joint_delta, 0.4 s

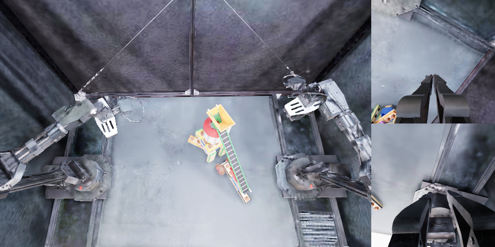R joints -71 -29 27 1 92 0, 192 -397 234, 0 0 -100, 35 -94 0, 19. L joints 45 -29 33 5 80 18, 172 329 210, 13 -2 -99, 89 44 11, 0. Camera -188 18 1056, 40 2 -92, 0 -100 -2

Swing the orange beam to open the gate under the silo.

R500500500500500500501 L594504475477552401501
